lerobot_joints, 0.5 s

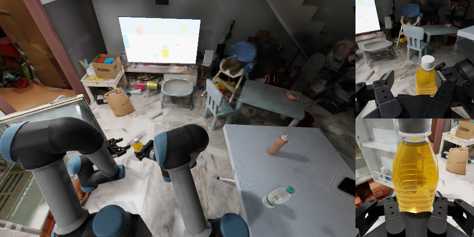R joints -153 -40 120 -227 -61 -17, 447 262 753, 44 77 -46, 86 -50 0, 50. L joints -162 -61 147 -233 -140 26, 417 328 870, 75 -57 -35, -60 -80 1, 67. Camera -115 -9 1678, 69 2 -72, 5 -100 3
{"right_j1.pos": -153.0, "right_j2.pos": -40.5, "right_j3.pos": 120.1, "right_j4.pos": -227.4, "right_j5.pos": -61.4, "right_j6.pos": -16.6, "right_grip.pos": 59, "left_j1.pos": -162.1, "left_j2.pos": -60.9, "left_j3.pos": 146.9, "left_j4.pos": -232.8, "left_j5.pos": -140.4, "left_j6.pos": 26.4, "left_grip.pos": 79}

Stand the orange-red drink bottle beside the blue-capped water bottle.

{"right_j1.pos": -153.0, "right_j2.pos": -40.5, "right_j3.pos": 120.1, "right_j4.pos": -227.4, "right_j5.pos": -61.4, "right_j6.pos": -16.6, "right_grip.pos": 12, "left_j1.pos": -164.5, "left_j2.pos": -63.9, "left_j3.pos": 150.2, "left_j4.pos": -233.6, "left_j5.pos": -140.5, "left_j6.pos": 26.5, "left_grip.pos": 80}
